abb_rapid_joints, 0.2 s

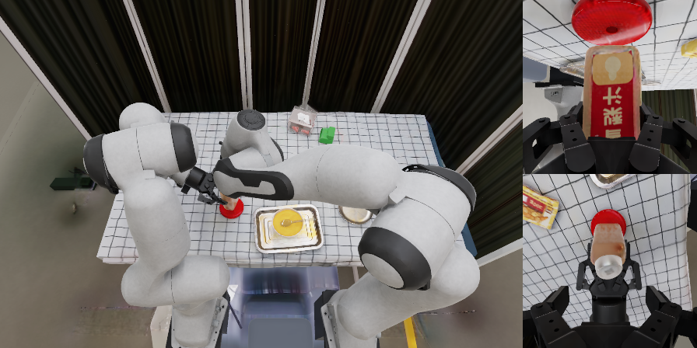R joints 40 -3 8 -134 14 147 101, 360 183 258, 9 30 -95, -95 30 0, 85. L joints 9 23 11 -134 -51 94 -61, 361 190 115, -28 -89 -37, 95 -30 1, 55. Camera -158 36 1120, 52 3 -85, 6 -100 0
T_ROB_R: MoveAbsJ [40.3,-3.5,8.4,-134.4,13.9,146.8,100.6], vmax, fine, tool0;
T_ROB_R: g_MoveTo 84.9;
T_ROB_L: MoveAbsJ [8.9,22.7,11.2,-134.5,-50.7,94.2,-60.8], vmax, fine, tool0;
T_ROB_L: g_MoveTo 55.1;

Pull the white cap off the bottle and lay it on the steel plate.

T_ROB_R: MoveAbsJ [40.4,-2.6,8.5,-135.2,14.3,148.5,100.1], vmax, fine, tool0;
T_ROB_R: g_MoveTo 60.0;
T_ROB_L: g_MoveTo 15.8;
